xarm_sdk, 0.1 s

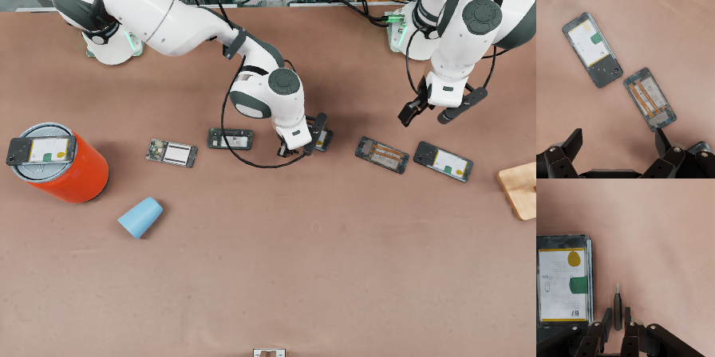R 394 76 15, 3 8 -100, 92 -38 0, 21. L 370 413 167, 4 3 -100, 55 -83 0, 89. Camera 856 27 1047, -33 -2 -94, 0 100 -2
right.set_servo_cartesian([394.2, 76.3, 14.6, -179.8, -4.9, 67.4])
right.set_gripper_position(197)
left.set_servo_cartesian([369.9, 413.3, 167.5, 179.9, -2.8, 33.5])
left.set_gripper_position(850)

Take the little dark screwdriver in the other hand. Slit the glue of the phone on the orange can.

right.set_servo_cartesian([393.8, 75.7, 16.5, -180.2, -4.8, 67.4])
right.set_gripper_position(242)
left.set_servo_cartesian([371.9, 412.9, 165.8, 180.0, -2.7, 33.5])
